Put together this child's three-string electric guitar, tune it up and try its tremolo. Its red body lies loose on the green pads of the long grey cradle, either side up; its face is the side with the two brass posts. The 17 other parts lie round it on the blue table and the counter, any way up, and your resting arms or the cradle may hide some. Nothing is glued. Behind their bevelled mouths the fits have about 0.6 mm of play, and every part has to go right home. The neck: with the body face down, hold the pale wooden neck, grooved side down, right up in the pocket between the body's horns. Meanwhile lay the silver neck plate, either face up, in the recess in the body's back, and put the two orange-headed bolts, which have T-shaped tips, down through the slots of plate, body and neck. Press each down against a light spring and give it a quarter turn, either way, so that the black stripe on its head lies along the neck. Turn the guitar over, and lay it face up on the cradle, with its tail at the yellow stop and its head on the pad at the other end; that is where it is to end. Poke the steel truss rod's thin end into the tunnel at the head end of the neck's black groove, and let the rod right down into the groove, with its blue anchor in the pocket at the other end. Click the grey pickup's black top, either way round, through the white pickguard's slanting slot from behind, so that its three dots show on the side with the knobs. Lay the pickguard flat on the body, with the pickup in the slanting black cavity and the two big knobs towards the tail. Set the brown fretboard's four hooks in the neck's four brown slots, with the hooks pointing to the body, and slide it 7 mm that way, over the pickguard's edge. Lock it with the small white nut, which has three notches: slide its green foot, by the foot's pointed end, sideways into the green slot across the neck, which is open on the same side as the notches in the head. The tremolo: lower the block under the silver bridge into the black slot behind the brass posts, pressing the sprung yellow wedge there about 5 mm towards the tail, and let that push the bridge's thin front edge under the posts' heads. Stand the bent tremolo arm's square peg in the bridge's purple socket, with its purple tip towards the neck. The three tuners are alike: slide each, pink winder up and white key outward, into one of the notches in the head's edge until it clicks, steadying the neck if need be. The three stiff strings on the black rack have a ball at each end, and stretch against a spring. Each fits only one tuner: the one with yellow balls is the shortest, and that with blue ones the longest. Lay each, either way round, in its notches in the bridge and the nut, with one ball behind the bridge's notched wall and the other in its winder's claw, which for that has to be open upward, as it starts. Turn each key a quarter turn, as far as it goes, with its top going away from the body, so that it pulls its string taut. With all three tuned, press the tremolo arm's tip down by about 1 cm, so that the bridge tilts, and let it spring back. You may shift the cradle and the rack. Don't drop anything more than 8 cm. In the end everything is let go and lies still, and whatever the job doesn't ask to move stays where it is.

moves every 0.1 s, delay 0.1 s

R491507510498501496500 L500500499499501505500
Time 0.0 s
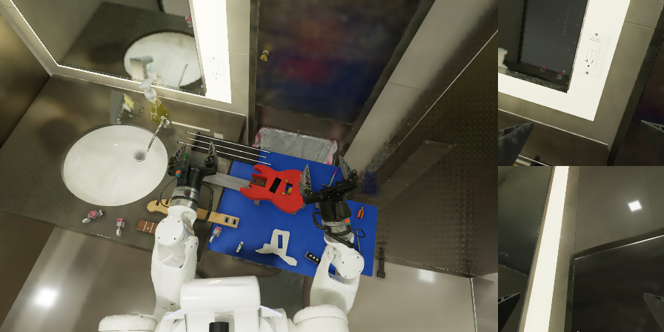C563 R551678344474434570595495531085e545753223 L466714377512512599596475491086e444756244

R482513521497502492500 L501501497497502510500
R479515526496501491500 L502498497497502512500
R487509516498501495500 L501497498499501507500
R487509516498501494500 L501498498499502507500
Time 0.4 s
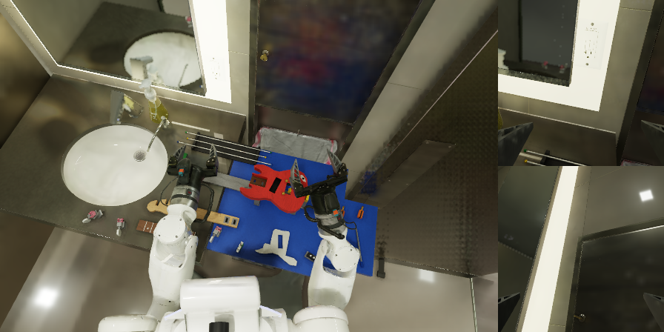C563 R544682351469440573595487530085e547754227 L466715376512517598599487490086e440755247

R482513522497501492500 L501500497497502510500e477497517
R479515525496500491500 L502497497497503512500e445488531
R487510516497500494500 L502497498499502508500
R491510514494500492500 L501497497498503511500
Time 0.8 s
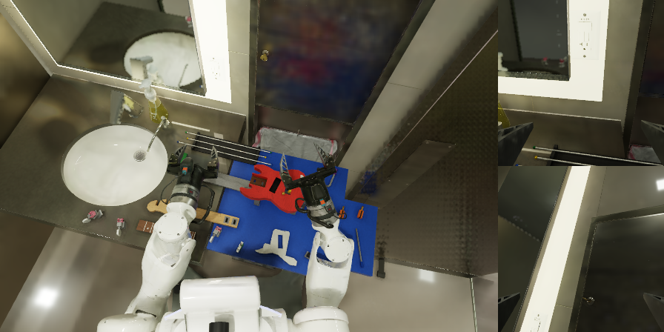C563 R537688359463447576593478530085e549754231 L466715375512523597599499488086e426752256

R490514518490500487500 L504500495495505515500
R493510514488499486500 L501497495496506519500e434451544
R497507507487498487500 L502497495496506519500
R503504502487498487500 L503498495496507518500
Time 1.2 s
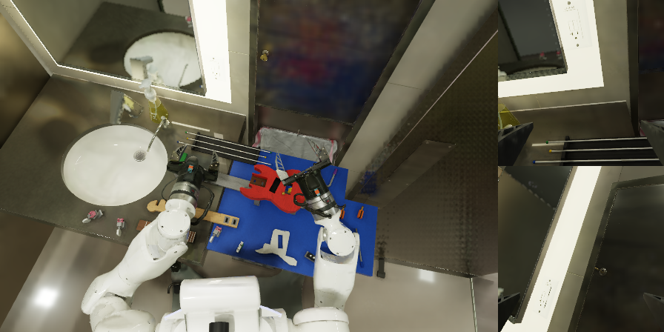C563 R534694365455466583588468535085e557753235 L467716373513533594596519480086e404738269

R506503500486498488500 L503498495496508517500e465444528
R508501497486498489500 L501499496495507517500e469440524
R509500495486498489500 L501499496495507518500
R511499494485498489500 L501498496496508517500
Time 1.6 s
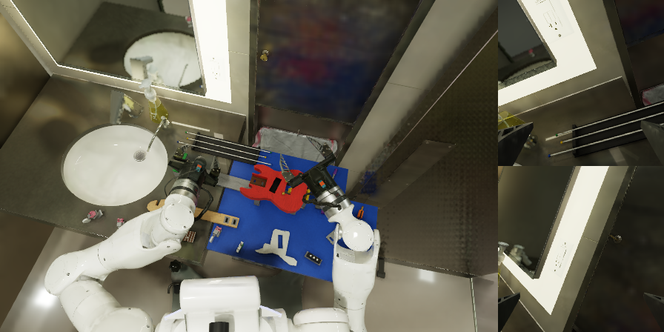C563 R536697365448494585581463546085e572748240 L468716371514543589586539468086e390715280

R512498494485498490500 L500499496495508517500
R514498493485498490500 L501500495494508517500e489429509
R515499493485498490500 L500499495495509517500
R516498493485499490500 L499500495494509516500
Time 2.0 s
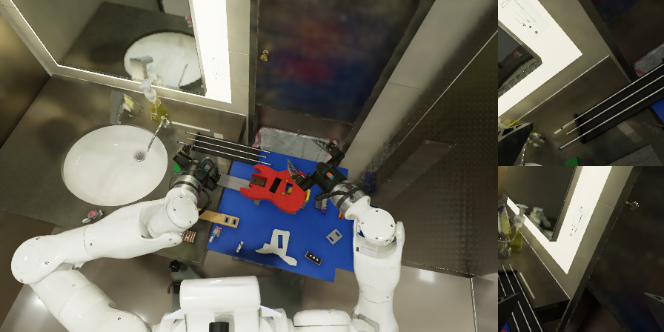C563 R541698362446522582573463558085e588737247 L470716368513554583570555453086e386689284

R516499492484499491500 L499500495494509516500
R517499491484499491500 L499499495494509516500
R518499491484499491500e534438502 L498499495494509516500
R518499491484499490500e530432497 L498499496493509515500
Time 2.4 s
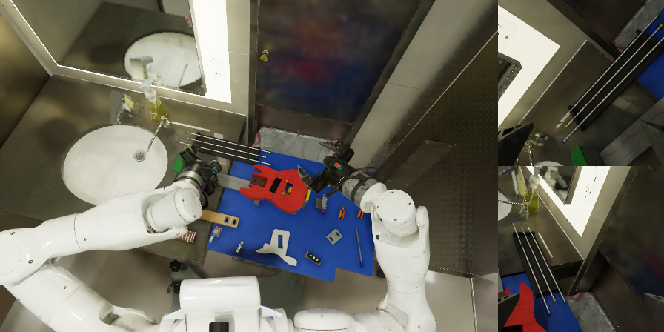C563 R547698358449547572567468568085e603717251 L471717365512565575548562438086e388663283

R519501491484499490500 L499499495493509514500
R518501490483499490500 L499499495493510514500
R519501489484499490500 L500500494493511514500e522465490
R523500489485500489500 L499499495492511513500e523468489
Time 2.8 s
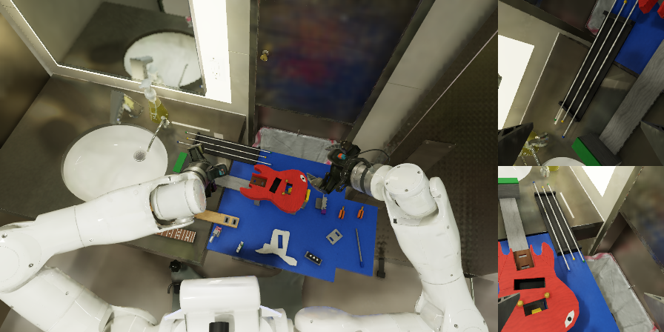C563 R553698353455570556560477577085e611686249 L472718361509575565524562425086e396644279

R521505489484500489500 L499499495492511512500
R517508487483498489500 L499499495493511511500
R516507486484498489500e472444510 L500500494492512511500e527473487
R515507484485497489500e470451511 L500500495492513510500e528475488
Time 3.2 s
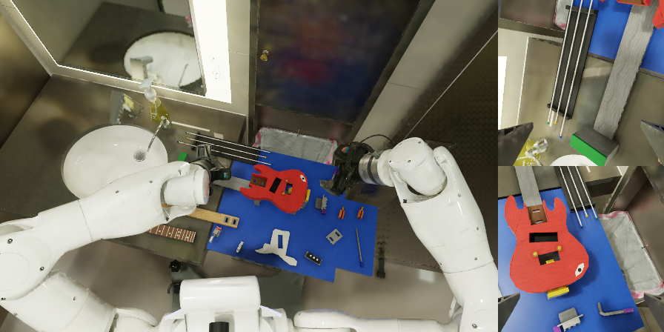C563 R560700348467587537555485582085e605652246 L473718358507584554499554416086e405634275

R516509481485497488500 L498498497493513510500
R514512478486496488500 L498500496493514509500
R512514475487494487500 L500500496493514508500
R506518472491492488500e482481497 L499500497493512507500
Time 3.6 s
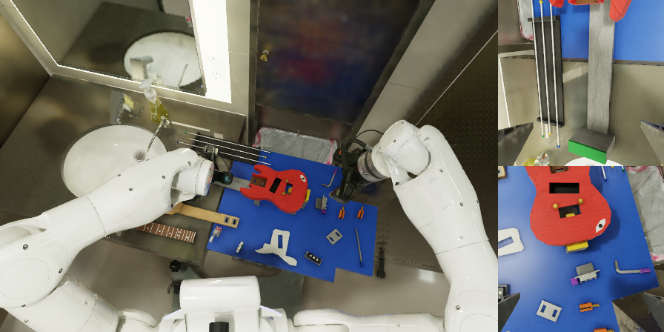C563 R566703339481597517548494588085e595637249 L474719355505591542474542413086e414627273

R500521471496491490500e488486487 L500500497494511506500
R497520472498492491500 L499501498495510505500
R496518475498492492500 L499501498495509504500
R497516478499493493500 L499501498496507503500
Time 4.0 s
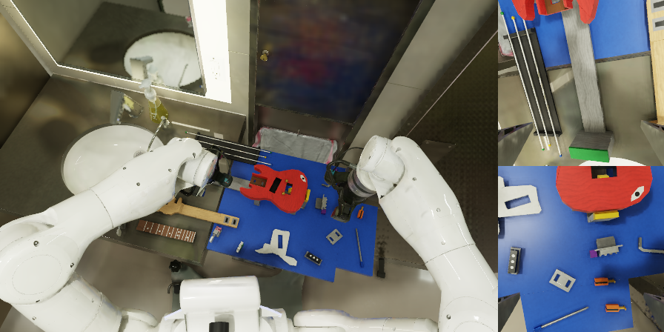C563 R566711328494599509536494593085e590632245 L474719353504594533456532416086e418626274

R497514482500494495500 L500501499497506502500
R498511485500495496500 L500502498497505502500
R498509488500496497500e494494492 L499501499498504502500
R498507491500497497500e492493493 L499501499498503501500
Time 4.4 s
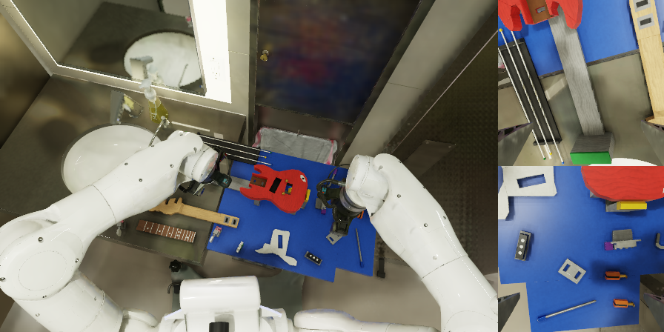C563 R565717321500600508528492596085e590632241 L474719352503596529448526419086e419626275

R500504494500498498500
R500502498 L500502498496508502500
L500502495493515504500
L500502495492516504500
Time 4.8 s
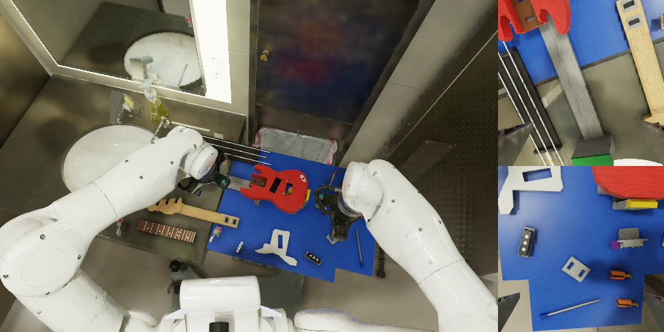C563 R565718319502600508526492596085e588630240 L474720351504597524439521423086e419627277

L501502496492516504500
Re494495499 L501502496492516503500e502510515
Re493494499 L502501495492517502500e502510514
L502501498496509501500
